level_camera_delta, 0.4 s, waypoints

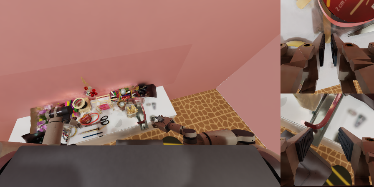R 108 713 215, -37 82 44, 76 0 65, 40. L -527 858 196, 0 100 0, 100 0 -8, 9. Base. Head 0 58. Camera 878, 0 85 53, 100 0 0

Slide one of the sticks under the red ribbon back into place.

R500500500500500500501 L500502500500500500499
